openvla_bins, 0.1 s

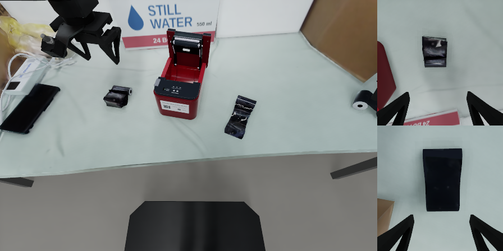R 513 -100 447, 0 49 87, -63 68 -38, 75. L -215 -169 413, 1 49 87, -98 -17 11, 75. Base. Camera 408, 0 -50 -87

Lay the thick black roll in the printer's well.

129 133 133 127 128 127 194 128 128 128 128 128 128 193 128 128 128
